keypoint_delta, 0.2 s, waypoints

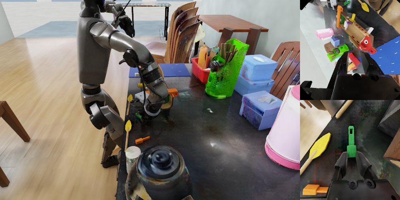R -20 508 637, -31 87 38, 77 0 64, 20. L -94 246 1031, 50 70 -51, -41 71 57, 28. Camera 519, 0 54 84, 100 0 0

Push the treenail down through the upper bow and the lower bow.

R497492492513501509483502484 L500500500502497497498503503
